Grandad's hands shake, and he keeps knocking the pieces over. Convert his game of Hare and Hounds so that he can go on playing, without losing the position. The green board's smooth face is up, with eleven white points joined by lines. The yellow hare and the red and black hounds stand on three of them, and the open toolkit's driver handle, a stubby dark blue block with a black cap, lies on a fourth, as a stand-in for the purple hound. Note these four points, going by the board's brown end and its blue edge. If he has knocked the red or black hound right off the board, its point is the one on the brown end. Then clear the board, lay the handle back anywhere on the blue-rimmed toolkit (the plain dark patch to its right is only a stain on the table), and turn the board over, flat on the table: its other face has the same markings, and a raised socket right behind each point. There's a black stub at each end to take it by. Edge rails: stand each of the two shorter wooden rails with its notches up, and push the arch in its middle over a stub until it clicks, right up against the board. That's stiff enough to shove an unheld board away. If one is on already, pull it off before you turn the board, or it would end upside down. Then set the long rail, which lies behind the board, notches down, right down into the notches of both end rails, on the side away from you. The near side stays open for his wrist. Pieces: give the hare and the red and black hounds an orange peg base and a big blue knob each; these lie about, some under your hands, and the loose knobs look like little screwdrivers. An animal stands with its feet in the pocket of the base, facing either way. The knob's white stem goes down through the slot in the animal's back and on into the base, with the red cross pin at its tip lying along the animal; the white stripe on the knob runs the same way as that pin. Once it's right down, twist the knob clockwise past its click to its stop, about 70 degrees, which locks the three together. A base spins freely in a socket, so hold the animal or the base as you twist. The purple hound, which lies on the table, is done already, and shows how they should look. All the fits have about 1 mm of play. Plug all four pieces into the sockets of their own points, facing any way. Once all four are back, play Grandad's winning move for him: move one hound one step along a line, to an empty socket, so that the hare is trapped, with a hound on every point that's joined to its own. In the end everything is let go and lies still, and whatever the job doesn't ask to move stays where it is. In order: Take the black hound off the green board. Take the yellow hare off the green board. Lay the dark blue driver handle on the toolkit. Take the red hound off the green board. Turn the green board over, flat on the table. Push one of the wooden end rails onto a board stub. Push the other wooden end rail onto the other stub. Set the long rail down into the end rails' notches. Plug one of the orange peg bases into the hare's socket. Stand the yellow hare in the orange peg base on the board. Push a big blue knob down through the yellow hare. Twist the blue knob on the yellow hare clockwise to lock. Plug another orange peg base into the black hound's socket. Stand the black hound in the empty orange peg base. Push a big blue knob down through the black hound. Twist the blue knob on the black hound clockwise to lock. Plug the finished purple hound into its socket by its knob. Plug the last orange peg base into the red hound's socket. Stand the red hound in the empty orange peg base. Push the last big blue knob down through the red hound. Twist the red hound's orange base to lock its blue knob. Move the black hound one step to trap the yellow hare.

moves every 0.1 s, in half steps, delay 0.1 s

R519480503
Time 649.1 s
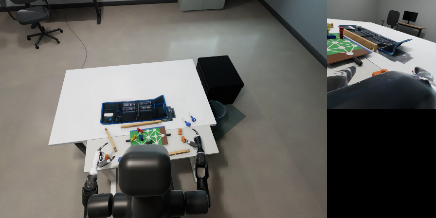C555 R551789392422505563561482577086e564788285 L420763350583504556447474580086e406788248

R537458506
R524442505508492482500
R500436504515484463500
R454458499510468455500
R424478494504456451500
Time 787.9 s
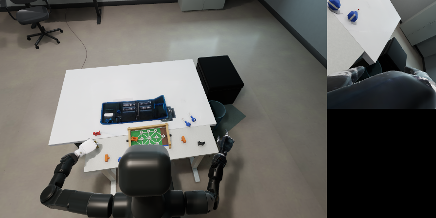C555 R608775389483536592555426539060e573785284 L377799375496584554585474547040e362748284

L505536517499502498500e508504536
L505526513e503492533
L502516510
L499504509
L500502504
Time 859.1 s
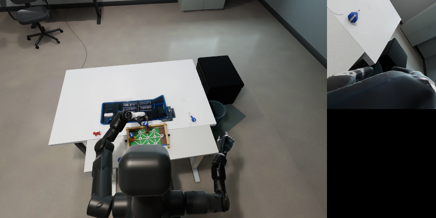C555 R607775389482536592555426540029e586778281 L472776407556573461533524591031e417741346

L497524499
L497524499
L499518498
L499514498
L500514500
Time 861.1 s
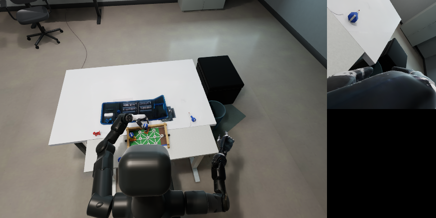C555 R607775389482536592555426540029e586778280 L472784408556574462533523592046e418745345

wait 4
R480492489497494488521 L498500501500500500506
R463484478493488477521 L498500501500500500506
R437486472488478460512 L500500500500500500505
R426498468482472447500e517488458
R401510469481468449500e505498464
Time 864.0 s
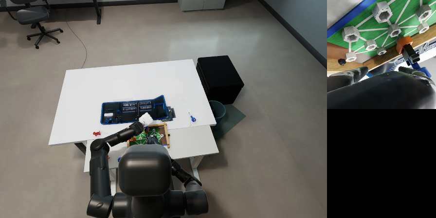C555 R484792389501563578409469526046e549786306 L472774405478594528573497568049e412739345

R413510542527484439500 L516506487540518544500e525528498
R443516545517490463500 L514522488524510531500
R471520546508496488500 L507532491510504520500
R492512529 L501518497504500509500
R497506510e497492514 L499508498
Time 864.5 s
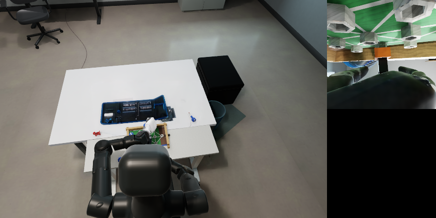C555 R472797398512549586401497516046e540780318 L475775404460575553581501559049e415743345

R496496500e504494509
R496496502
R503498503
hold
hold
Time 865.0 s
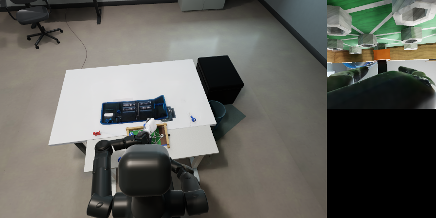C555 R471797399512548587401497515046e539779319 L475776404459574553580502559049e416743345

hold
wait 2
R500512511497504499500 L492514507499504498505
R500522522497508497500 L486526514497508497505
R497526525497510497500 L478534515495508498500
R492522523497510499500 L473534513494508496500
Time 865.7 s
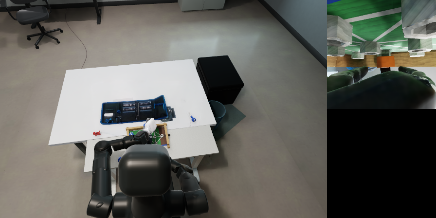C555 R472801402516550585402499519046e538779320 L474778405462575554582501557051e415744344

R492516516497506499500 L480526508495506498500e481518484
R492508512497504499500e485488515 L483520505496504500500e487518488
R494500507e493490514 L494510502
R495496504 L498504501
R496498502
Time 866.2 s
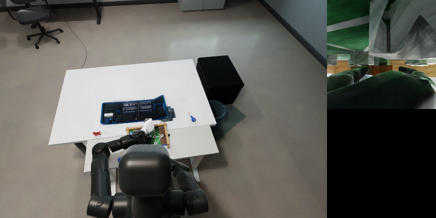C555 R472804405521551583403500525046e533777322 L471783407465577553585503553051e411747342

hold
R498498501502498499468 L498500501499500498468
R496498500500498500468 L498500501499500498468
R498498501500500500484 L498500501500500500485
R498500501500500500494
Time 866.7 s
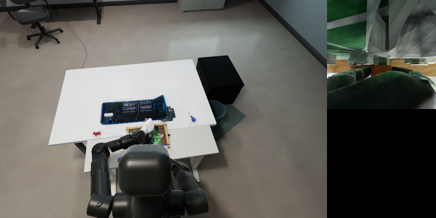C555 R472804405521551583403500524026e533777322 L471783407465577553585502553030e411747342

R497500499500498500494
R497500499500498500494
R500500500500500500504 L500500500500500500506
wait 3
R500500500500496500500 L504502498500506500500
R500500500500494500500 L506504498500512500500
R502500499500488500500 L504502498500522500500
R502500499500484500500 L501502497499528498500
R502500499502482499500 L499502498499530498500
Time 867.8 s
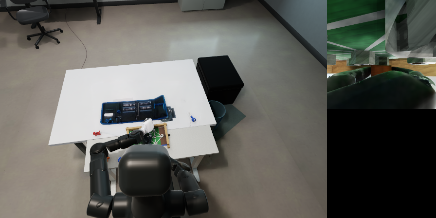C555 R472804405517551584402499520027e535777323 L471783408471577557590502544030e408746341

R502500499501484497500 L499502498500532500500
R503500501499484498500 L499502498498532501500
R503500501499484498500 L499500498498530501500
R503500501499484498500 L499502498498530501500
R503500501500484500500 L499500498500532500500
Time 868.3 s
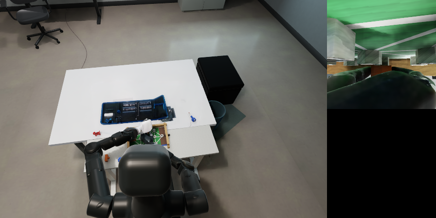C555 R472804405505551586400500506027e540775325 L470783408487577563598502518030e402741341

R503500501502482499500 L499500498500532500500e489454511
R502500499502482499500 L499502498500532500500e495450515
R502498499500484500500 L500500500501532502500
R502500499499484498500 L500500500501530502500
R502500499499484498500 L500500500501530502500
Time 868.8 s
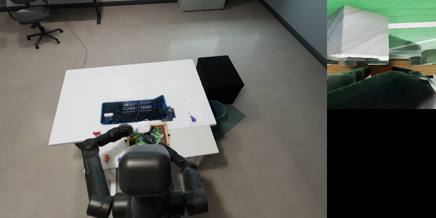C555 R473804405493551586400499492027e545773327 L470783407506577564599501490030e400732342

R503500501502484499500 L501500502501530502500e520466518
R503500503502484499500 L503502501499532503500e528464521
R503500501500484500500 L503502501499532503500
R503498501500486500500 L503500503501526502500
R502498499502488499500 L503502503501520502500
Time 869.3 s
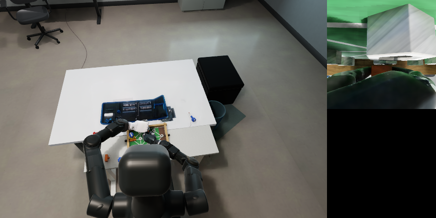C555 R473804405481551584402499479027e547771329 L470783407523577560593500464030e404727345

R500500500502494499500 L504504500501510502500
L506504498e511488506
L502504499e506488504
L501504497
L503502497
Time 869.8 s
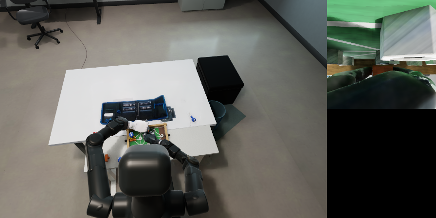C555 R473804406479551583403500476027e547770330 L470783408526577558591500459030e407726347

hold
hold
hold
R499500498500500500529 L500502500501500502524
R501500497499500498529 L500502500500500500524
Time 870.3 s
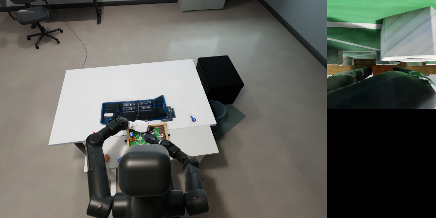C555 R473804405478551584403500475029e547770330 L470783407526577558591501458032e407726347

R502500499500500500517 L500500500500500500514
R506502504500502500505
R504502505
hold
hold
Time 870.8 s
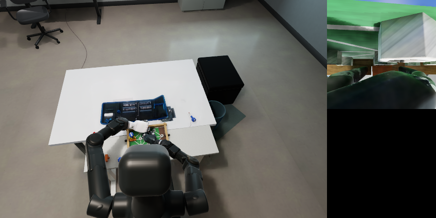C555 R473804405478551583403500474046e549770330 L470784407526577558591501458044e406725346

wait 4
R505480481 L495476489500500500512
R510460461 L491452478500500500512
R544454434496502521500 L469426461503492486507
R578468416490506539500 L453414448506486472500
R614490419484520545500 L435436436503470460500e377488423
R626500429480528545500 L427468433499458455500e383518410
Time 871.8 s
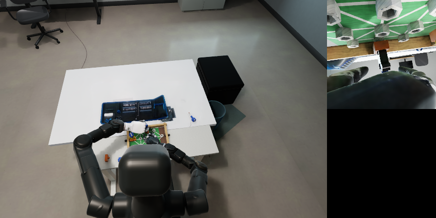C555 R479792393471547583405481477046e561773321 L467769399533571562592490463053e393720340

R634502441482530535500 L419496414489450461500
R637502448484530524500 L412508402481446465500
R640500458487532516500e562512388 L411518394476444469500
R638496463490532513500e550508391 L408530393470444474500e423550376
R637502465489532509500 L415540394464446476500e440570369
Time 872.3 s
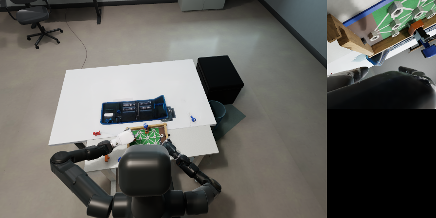C555 R510787383479548585411454503046e579778297 L450766379525567570591459507053e370726317

R635502466490532506500 L418546400462444477500
R639496475493534503500 L426558403460446477500
R638494478494534502500e525492418 L431564405458446476500
R636492483494534500500e514496423 L438568411456444471500
R633498482493534503500 L446568416456444466500
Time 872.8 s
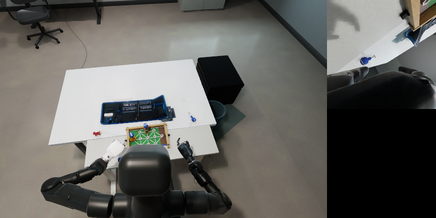C555 R543784378500551586418451530046e588776279 L433773361510581557569453555053e363746289

R628498486494534502500 L464560433460446460500
R634494490496534502500 L477550449465448458500e583626397
R634490495496534502500e501498465 L488538466472450453500
R636492498496536502500e493504473 L495532472478452451500
R632496500497536508500 L497530477479454450500
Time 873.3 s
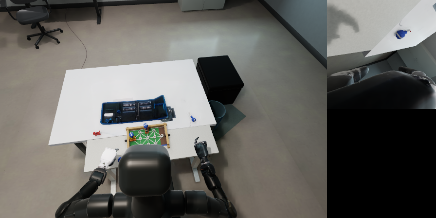C555 R575781377523553581432449553046e591774269 L424784350517591538522459588053e379772265

R629496503497534510500 L496530480483452449500
R629490510502538514500 L498534484487452447500e654582454
R626486513504542520500e478520524 L500542485491452445500e660566458
R605486518512542534500e451538539 L510552494494470464500
R581492519520540548500 L519556503497488482500
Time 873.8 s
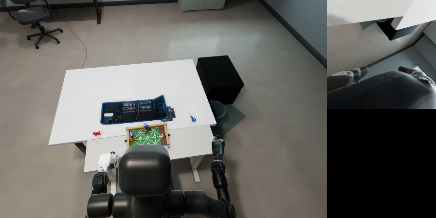C555 R607779378541558571460442571046e589775270 L422791346538584539472470591053e408790255

R559498521526538554500 L514536503498498494500e562514492
R548496521531536554500 L508516499e556514501
R530496520526524543500e428534562
R517498519519514531500e434528555
R502502514509506518500 Le526506505
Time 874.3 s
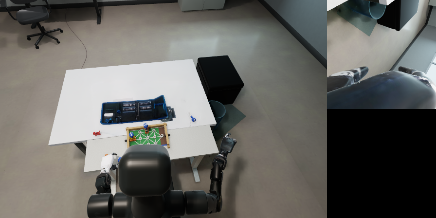C555 R621778382538559571507422562046e577783281 L425797347542582539468473591053e421793253

R493502509503502507500 Le525506503
R493500505
hold
hold
hold
L506516504
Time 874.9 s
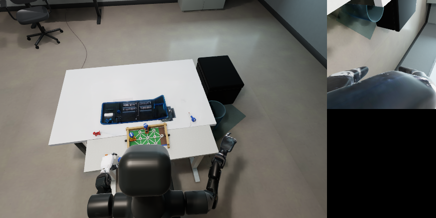C555 R621778383536559572512420559046e572785285 L424797347541582539468473591053e424794253

L510530509
L512536508e551506498
L514536507499498498500e558506500
L511526506500496496500
L508518503
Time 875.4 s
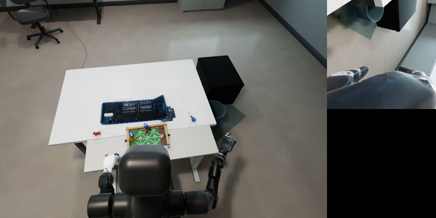C555 R621778383536559572512421560046e572785285 L427803349541583539469473591053e430795254

L503510501
L502504499
hold
hold
L499500498500498500468
